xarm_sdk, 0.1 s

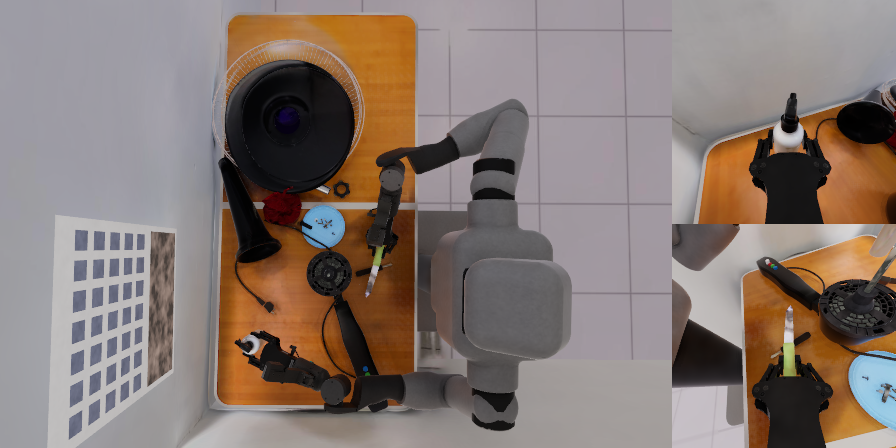R 203 -74 61, 9 80 -60, 97 -21 -14, 21. L 547 173 144, 88 -33 -34, -35 -94 0, 48. Camera 323 -89 1407, 0 -5 -100, -100 -2 0
right.set_servo_cartesian([203.0, -73.8, 61.4, -167.0, -52.1, 67.4])
right.set_gripper_position(242)
left.set_servo_cartesian([546.7, 173.0, 144.1, 180.0, -70.4, -20.7])
left.set_gripper_position(565)

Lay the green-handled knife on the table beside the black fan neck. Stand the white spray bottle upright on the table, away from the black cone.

right.set_servo_cartesian([190.0, -3.8, 58.6, -173.1, -51.5, 85.1])
right.set_gripper_position(0)
left.set_servo_cartesian([567.4, 227.1, 143.3, 180.1, -70.4, -12.2])
left.set_gripper_position(46)
